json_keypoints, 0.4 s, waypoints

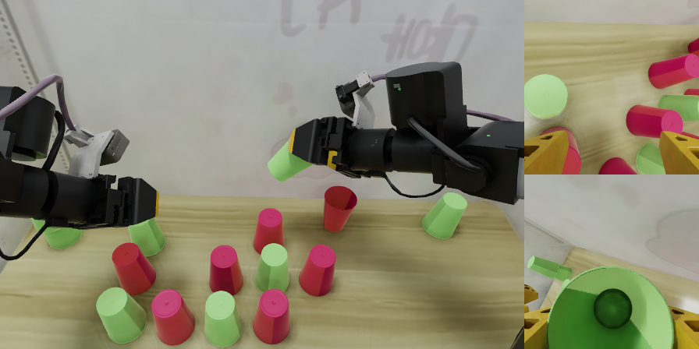R 300 -44 213, 56 69 -45, 36 -70 -62, 59. L 230 216 164, 44 -50 -75, -26 -87 43, 59. Camera -84 56 544, 70 -6 -71, -6 -100 2
{"right": {"points": [232.4, -127.0, 267.1, 285.2, -16.3, 237.2, 313.9, -71.0, 188.5]}, "left": {"points": [177.7, 275.9, 253.5, 219.8, 181.7, 180.6, 240.1, 250.0, 146.9]}}

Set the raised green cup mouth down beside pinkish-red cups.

{"right": {"points": [219.9, -110.7, 254.9, 278.9, -1.1, 251.5, 296.6, -32.7, 195.4]}, "left": {"points": [193.8, 281.3, 255.7, 233.6, 159.9, 239.6, 258.0, 213.6, 166.9]}}
